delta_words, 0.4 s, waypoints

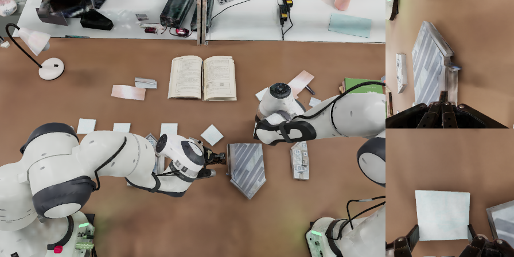R 290 1106 448, 0 100 0, -30 0 -96, 77. L 116 1059 278, 67 74 0, -74 67 0, 0. Camera 1129, -1 93 38, 100 1 0

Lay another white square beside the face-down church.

R down 14 away 1 tipaway 0 close 40 L right 0 tipaway 0
